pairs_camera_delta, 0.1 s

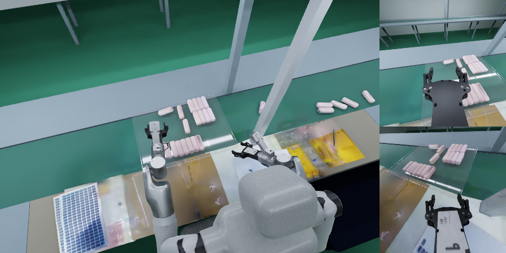R 259 116 1214, -65 -22 72, 71 -52 48, 70. L -161 0 1106, -15 -67 73, 99 -12 10, 70. Camera 1168, 0 -54 -84

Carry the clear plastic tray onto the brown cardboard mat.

R: position x=-28 y=-32 z=+20 rotation rx=+0.5 ry=-1.1 rz=+3.7
